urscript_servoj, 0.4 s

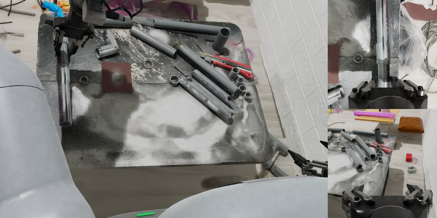R joints -111 79 73 135 15 -35 -42, 290 -343 105, 77 20 -60, 23 -97 -2, 97. L joints -41 -72 105 -65 4 -42 61, 569 216 55, -3 26 -96, -4 96 27, 26. Camera -6 209 841, 46 -25 -85, -12 -97 22
servoj([-1.9447, 1.3778, 1.2783, 2.3609, 0.2699, -0.6128, -0.7332]) # right
rq_move(0) # right
servoj([-0.7167, -1.2488, 1.8370, -1.1394, 0.0625, -0.7397, 1.0731]) # left
rq_move(185) # left

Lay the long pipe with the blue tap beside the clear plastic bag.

servoj([-0.7001, -1.2467, 1.8265, -1.1300, 0.0834, -0.7433, 1.0656]) # left
rq_move(220) # left
